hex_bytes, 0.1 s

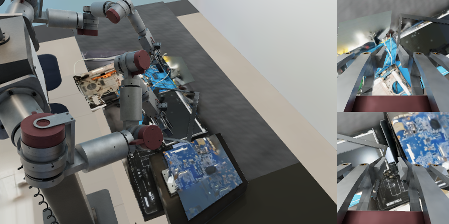R 2 925 832, 46 89 -5, 2 -7 -100, 27. L -36 918 1244, 41 91 -7, -8 -4 -100, 27. Camera 1054, 0 70 71, 100 0 0

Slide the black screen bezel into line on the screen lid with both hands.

7D976684B7D281088DAB186982988D7F183C848AC1
